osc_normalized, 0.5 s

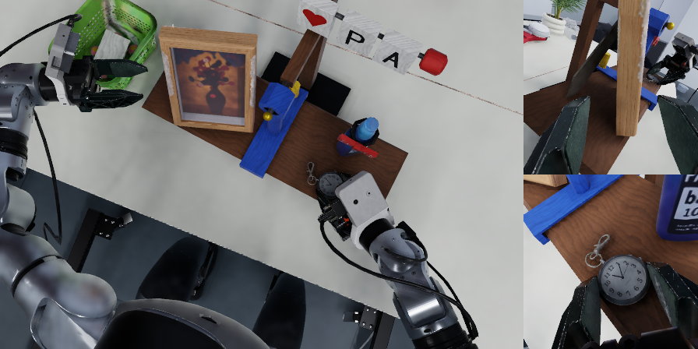R 286 -89 109, 48 67 -56, 82 -57 2, 40. L 309 224 172, 39 -92 2, -85 -35 40, 49. Camera 133 -37 833, 18 7 -98, 37 -93 0

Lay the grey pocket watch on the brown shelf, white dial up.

[0.004, -0.001, -0.008, 0.004, 0.011, -0.002, -0.30, 0.000, 0.000, 0.000, 0.000, 0.000, 0.000, -0.22]
